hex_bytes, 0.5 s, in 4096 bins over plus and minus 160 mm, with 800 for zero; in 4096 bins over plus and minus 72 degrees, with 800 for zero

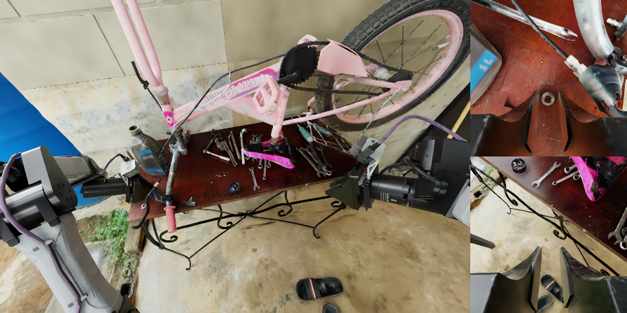R 226 407 264, -69 42 60, 65 0 76, 23. L -342 539 372, 81 44 39, 43 0 -90, 25. Camera 558, -5 72 70, 100 7 0

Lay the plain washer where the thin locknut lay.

800800800800800800BB88797E37957F77B281F9F6
